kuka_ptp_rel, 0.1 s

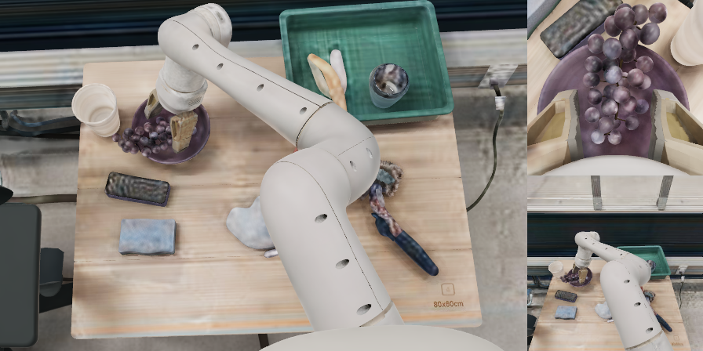R joints 21 70 36 32 -8 82 -84, 699 192 57, -25 34 -91, 85 53 -3, 83. Camera 167 56 1322, 31 -4 -95, -12 -99 0

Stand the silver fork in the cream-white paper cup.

PTP_REL {A1 -0.18, A2 -1.32, A3 0.08, A4 0.25, A5 0.31, A6 0.82, A7 0.44}
GRIP(83.9)
